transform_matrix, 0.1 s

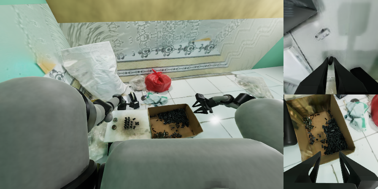R 428 -324 201, 13 56 -82, 98 -21 1, 49. L 546 224 12, 0 0 -100, -100 3 0, 15. Base. Camera 65 59 732, 69 -1 -72, -1 -100 0
right matrix: 0.171 0.977 0.126 0.428 0.801 -0.213 0.559 -0.324 0.573 0.006 -0.819 0.201; gripper: 0.049
left matrix: -0.028 -1.000 0.003 0.546 -1.000 0.028 0.002 0.224 -0.002 -0.003 -1.000 0.012; gripper: 0.015
base: 0.000 0.000 0.000

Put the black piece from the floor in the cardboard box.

right matrix: 0.171 0.977 0.127 0.428 0.801 -0.213 0.559 -0.324 0.574 0.006 -0.819 0.201; gripper: 0.050
left matrix: -0.032 -0.999 0.003 0.546 -1.000 0.032 -0.001 0.224 0.001 -0.003 -1.000 0.012; gripper: 0.009
